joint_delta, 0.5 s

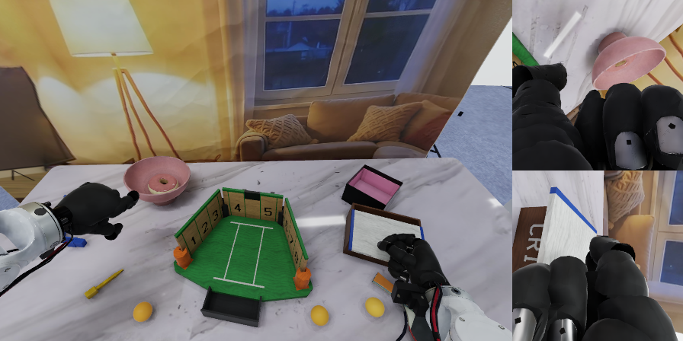R joints -115 -49 80 -110 39 6 -35, 438 -293 134, 79 61 -6, -38 56 73, 0, tips -42 -125 185, -36 -129 187, -50 -116 104, -25 -109 113, -14 -106 107. L joints 86 -12 -61 -115 46 4 -10, 464 294 195, 26 -14 -96, 96 -11 27, 32, tips -24 117 209, -10 148 210, -23 116 122, -2 109 119, 11 106 111. Camera 164 -9 619, 72 1 -69, 0 -100 -2

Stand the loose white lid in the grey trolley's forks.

R483382509459569478416500t500500500 L500500500500500500500501t500500500i500500500
